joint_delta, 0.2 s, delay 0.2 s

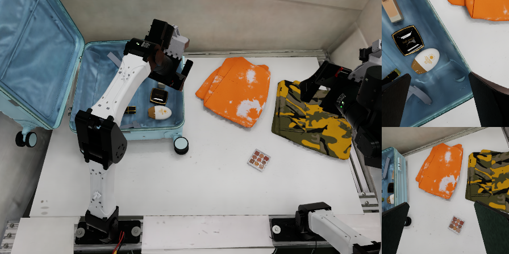R joints 7 54 86 -53 5 22, 255 -278 401, 94 3 -35, -9 -94 -32, 95. L joints -23 119 124 -63 4 7, 445 111 211, 46 -27 -85, -51 -86 -1, 85. Camera -180 37 955, 51 1 -86, -1 -100 -1

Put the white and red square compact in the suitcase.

R500501500500500500500 L425476483495475444506
